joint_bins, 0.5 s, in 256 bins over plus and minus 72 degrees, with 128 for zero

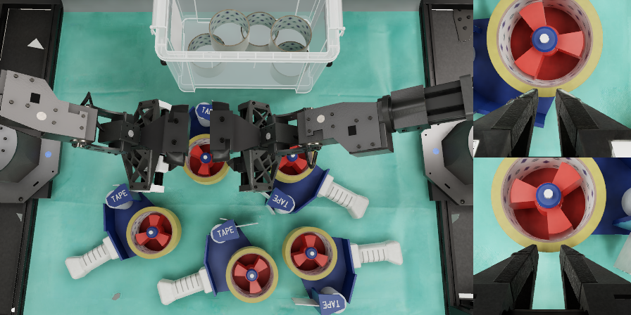R joints 1 16 22 0 19 1, -13 20 73, -2 56 -83, 100 2 -1, 13. L joints -2 -7 46 -1 21 1, -15 115 78, -2 -48 -88, -100 5 0, 13. Camera -133 3 687, 19 1 -98, 1 -100 -1

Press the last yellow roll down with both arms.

128 128 128 125 128 131 47 128 128 128 128 128 128 49
